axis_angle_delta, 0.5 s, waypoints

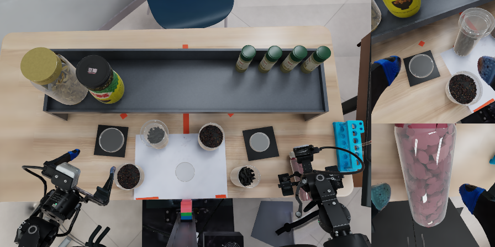R 136 -362 43, 4 -27 -96, 14 -95 27, 86. L 200 223 204, 78 -39 -50, -45 -89 -1, 94. Camera 153 -7 848, 20 0 -98, -3 -100 -1

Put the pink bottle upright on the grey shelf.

right position: 0.1 -0.3 -1.4; rotation: 0.79 0.16 0.59 0.1; gripper: 8.6
left position: 0.0 0.0 0.0; gripper: 9.5
